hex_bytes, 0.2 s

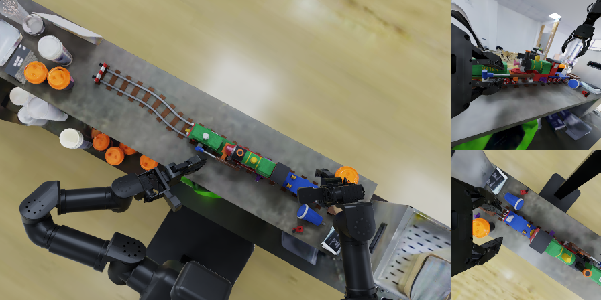R 333 1265 -36, -6 100 5, -10 -5 99, 68. L -84 1347 64, 81 42 41, -22 87 -45, 24. Camera 1438, 0 100 8, 100 0 0

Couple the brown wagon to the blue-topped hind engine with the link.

67F7637D082972355B88C800800800800800800BEC
